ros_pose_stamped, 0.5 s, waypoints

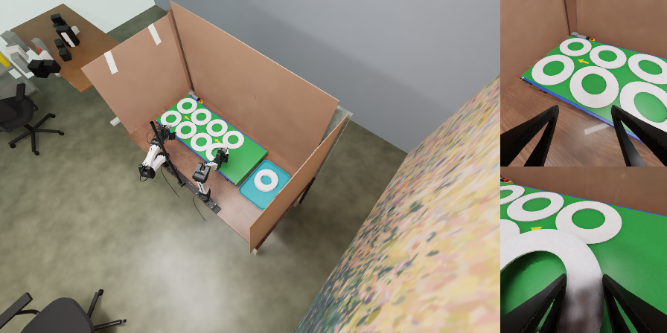R 395 -96 102, 74 34 -58, 41 -91 0, 49. L 208 355 213, 75 37 -54, 44 -90 0, 72. Camera -278 -984 2001, 34 30 -89, 66 -75 0
right_pose: {position: {x: 0.3946, y: -0.0962, z: 0.1018}, orientation: {x: -0.869, y: -0.187, z: -0.447, w: 0.099}}
right_gripper: {position: 0.0492}
left_pose: {position: {x: 0.2079, y: 0.3554, z: 0.2129}, orientation: {x: -0.854, y: -0.200, z: -0.467, w: 0.110}}
left_gripper: {position: 0.0717}

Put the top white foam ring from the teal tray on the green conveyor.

right_pose: {position: {x: 0.3931, y: -0.0970, z: 0.0737}, orientation: {x: -0.877, y: -0.182, z: -0.435, w: 0.095}}
right_gripper: {position: 0.0448}
left_pose: {position: {x: 0.2078, y: 0.3553, z: 0.2127}, orientation: {x: -0.855, y: -0.201, z: -0.466, w: 0.110}}
left_gripper: {position: 0.0720}
